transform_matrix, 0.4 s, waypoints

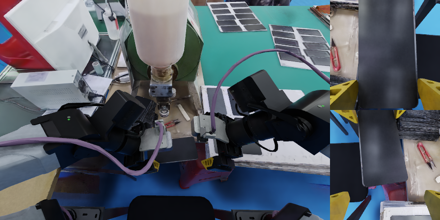R 196 -100 174, 3 57 -82, 100 -2 2, 90. L 184 41 140, 5 -56 -82, -99 -11 1, 71. Camera 58 5 561, 54 2 -84, 2 -100 -1
right matrix: 0.005 0.999 0.033 0.196 0.822 -0.023 0.569 -0.100 0.569 0.024 -0.822 0.174; gripper: 0.090
left matrix: 0.095 -0.994 0.054 0.184 -0.819 -0.109 -0.563 0.041 0.566 0.010 -0.824 0.140; gripper: 0.071

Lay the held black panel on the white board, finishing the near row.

right matrix: -0.023 1.000 -0.019 0.187 0.818 0.029 0.575 -0.094 0.575 -0.002 -0.818 0.181; gripper: 0.091
left matrix: 0.032 -0.999 0.031 0.182 -0.798 -0.044 -0.602 0.026 0.602 -0.005 -0.798 0.151; gripper: 0.064
